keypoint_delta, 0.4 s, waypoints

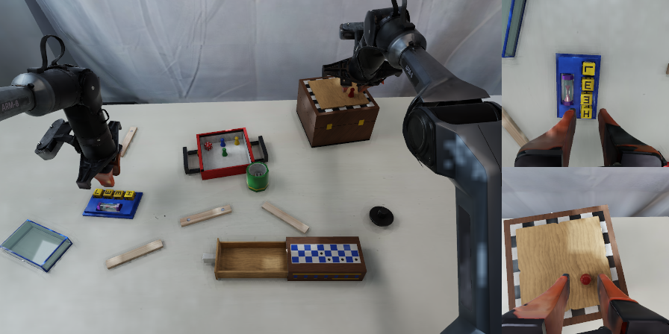R 229 449 669, 3 87 50, 100 -1 -4, 26. L -305 512 454, -8 100 1, 8 -1 100, 24. Camera 592, -2 73 68, 100 3 0

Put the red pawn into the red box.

R500511503505500499496500499 L500500500500500495501500504
